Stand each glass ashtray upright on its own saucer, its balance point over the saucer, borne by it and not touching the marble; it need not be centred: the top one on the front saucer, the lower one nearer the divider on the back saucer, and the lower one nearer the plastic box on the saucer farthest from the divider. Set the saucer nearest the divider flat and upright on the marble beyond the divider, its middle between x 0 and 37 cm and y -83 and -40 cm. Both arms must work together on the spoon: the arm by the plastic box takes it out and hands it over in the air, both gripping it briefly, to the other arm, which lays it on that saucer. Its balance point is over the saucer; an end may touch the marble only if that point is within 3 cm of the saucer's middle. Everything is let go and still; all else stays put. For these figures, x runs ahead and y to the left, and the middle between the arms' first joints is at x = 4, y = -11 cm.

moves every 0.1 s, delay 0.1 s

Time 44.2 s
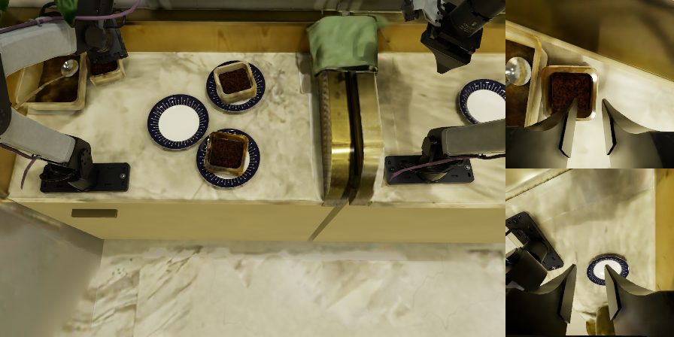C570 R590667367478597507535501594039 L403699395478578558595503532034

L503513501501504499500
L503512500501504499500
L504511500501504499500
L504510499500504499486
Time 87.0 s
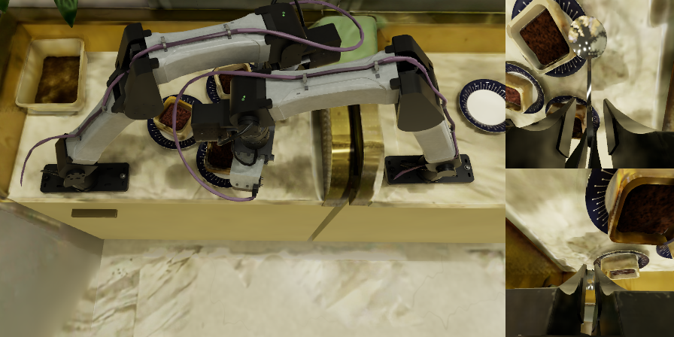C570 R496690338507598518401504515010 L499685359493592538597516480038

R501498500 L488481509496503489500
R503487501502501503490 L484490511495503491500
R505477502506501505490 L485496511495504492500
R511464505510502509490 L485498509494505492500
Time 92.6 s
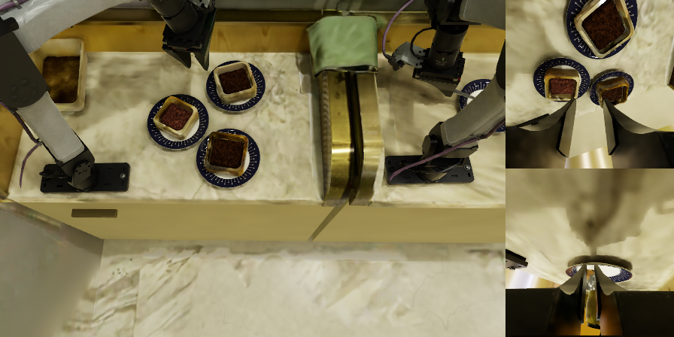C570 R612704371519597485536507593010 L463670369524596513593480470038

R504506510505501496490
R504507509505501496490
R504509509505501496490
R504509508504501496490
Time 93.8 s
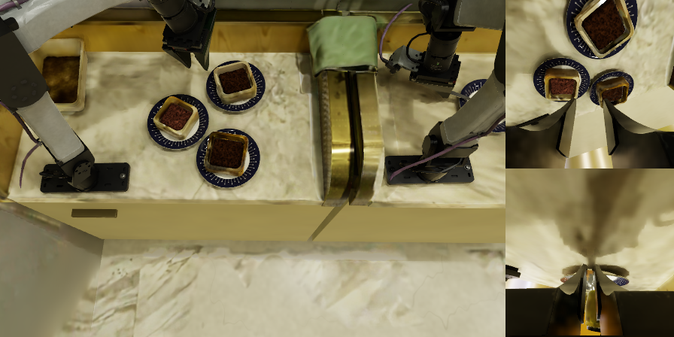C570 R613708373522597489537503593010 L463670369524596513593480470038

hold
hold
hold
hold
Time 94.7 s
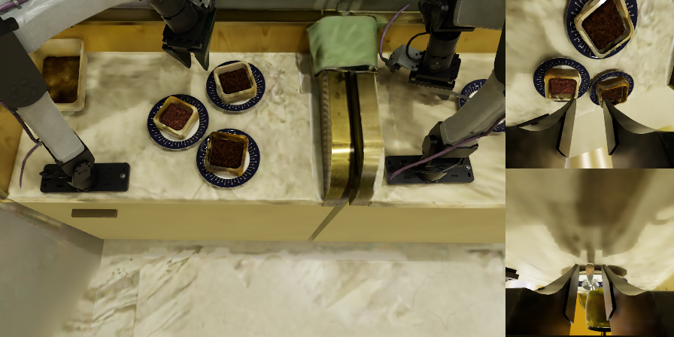C570 R613708374523597490537501593031 L463670369524596513593480470038

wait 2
R500493499
R500487499
R500475499
R500462500
R499455501502500504500
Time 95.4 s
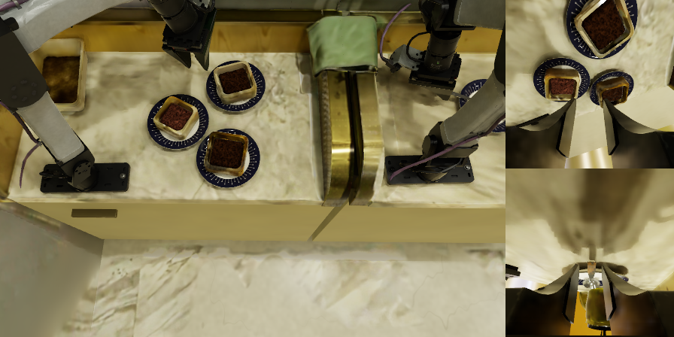C570 R613706374523597489537502593031 L463670369524596513593480470038

R499455497503500508500
R497461492503499515500
R496466489504499521500
R493469490505498524500
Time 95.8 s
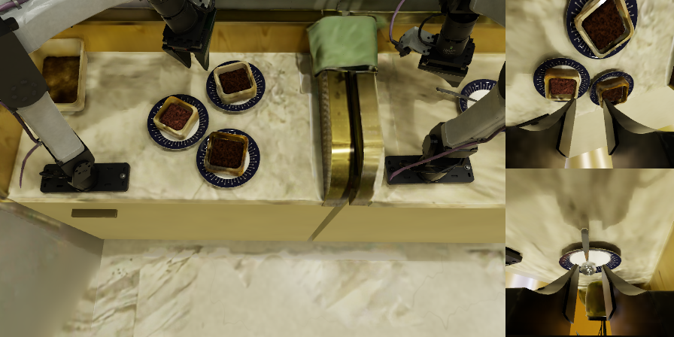C570 R613695375518598494539498592031 L463670369524596513593480470038

R490470493506496526500
R488472495506495525500
R487474496507495524500
R486478496506495520500
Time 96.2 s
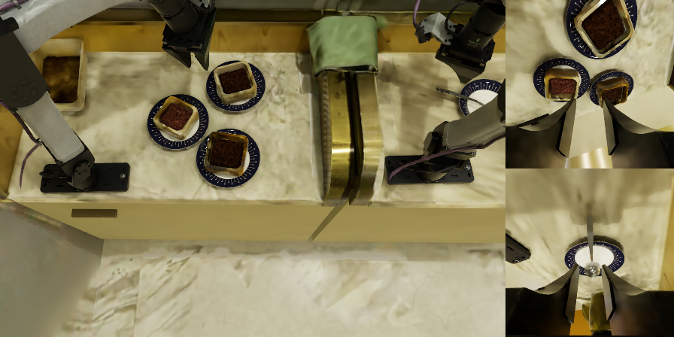C570 R614688373498600500541501591031 L463670369524596513593480470038

R486480497506495517500
R488484499505495513500
R490486500505496509500
R492488501505497507500
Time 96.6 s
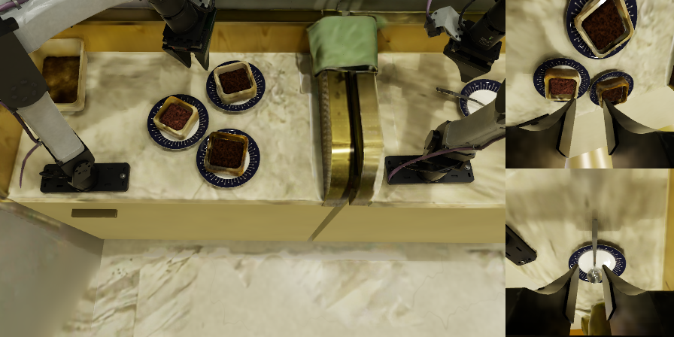C570 R612685372486599502539504592031 L463670369524596513593480470038

R493488501505498505500
R494489502505499505500
R495489502505499504500
R496490501504499503500
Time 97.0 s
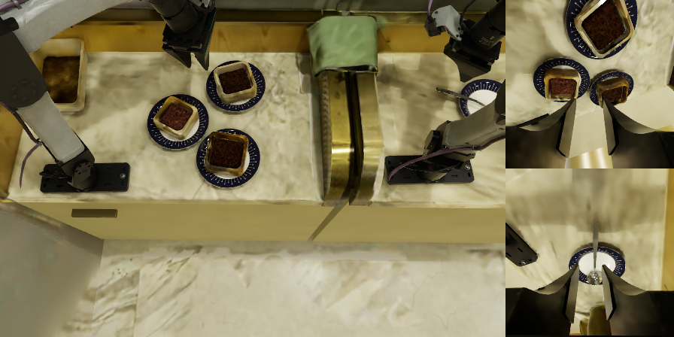C570 R611684373483599503537503593031 L463670369524596513593480470038

R497494501502499502500
R498498500
hold
hold
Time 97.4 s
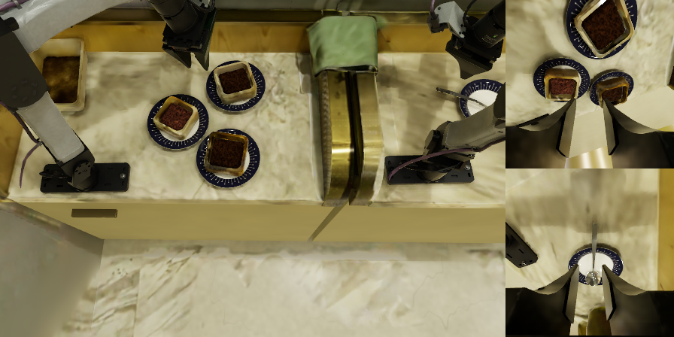C570 R610682373481598506536501593031 L463670369524596513593480470038

hold
hold
hold
hold
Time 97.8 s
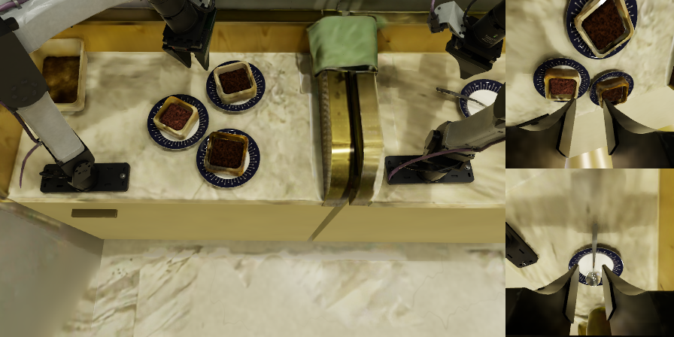C570 R610682373481598506536502593031 L463670369524596513593480470038

hold
hold
hold
hold
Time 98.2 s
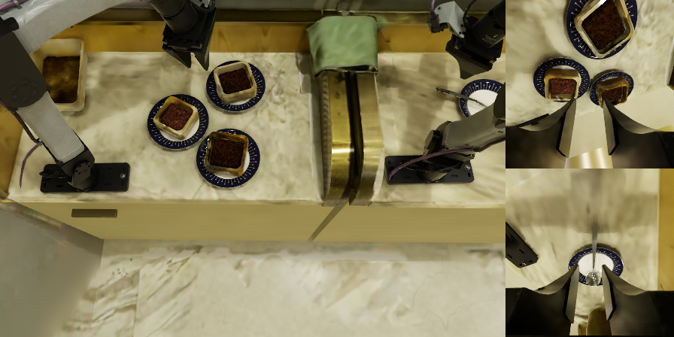C570 R610682373481598506536502593031 L463670369524596513593480470038

hold
hold
hold
hold
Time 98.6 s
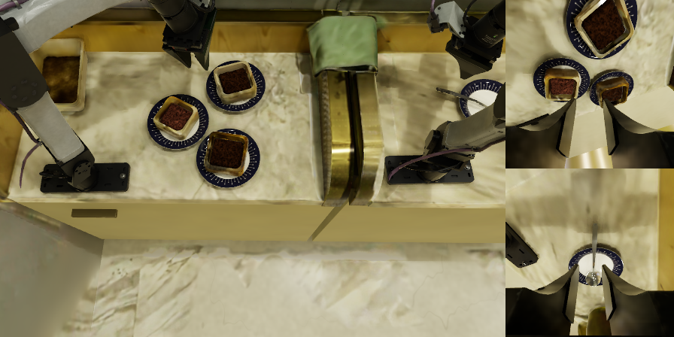C570 R610682373481598506536502593031 L463670369524596513593480470038

done
